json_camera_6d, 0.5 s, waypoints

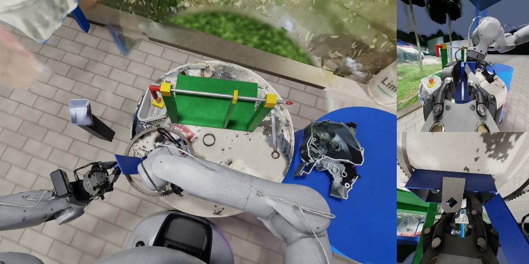R -131 78 762, -20 -1 98, -82 54 -16, 18. L -223 96 621, 77 -54 -35, 47 84 -25, 6. Camera 805, 0 -28 -96
{"right": {"position": [-0.131, 0.078, 0.762], "rotation": [0.531, 0.839, 0.115, -0.823, 0.543, -0.163], "gripper": 0.018}, "left": {"position": [-0.223, 0.096, 0.621], "rotation": [-0.432, -0.027, -0.901, 0.475, 0.843, -0.253], "gripper": 0.006}}

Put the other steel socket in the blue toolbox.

{"right": {"position": [-0.132, 0.078, 0.763], "rotation": [0.526, 0.843, 0.114, -0.827, 0.539, -0.161], "gripper": 0.033}, "left": {"position": [-0.223, 0.096, 0.621], "rotation": [-0.432, -0.025, -0.902, 0.475, 0.843, -0.251], "gripper": 0.000}}
